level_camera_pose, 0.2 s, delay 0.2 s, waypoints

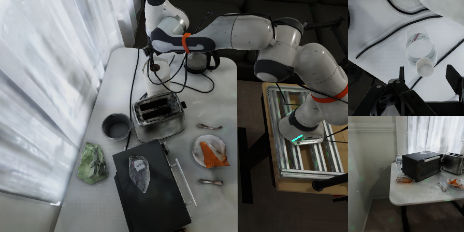R -84 876 789, -7 99 13, -81 2 -58, 60. Camera 1099, 1 89 45, 100 -1 0
R479719447493599513419502442060

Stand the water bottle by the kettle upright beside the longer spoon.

R476728449491599513419500441060
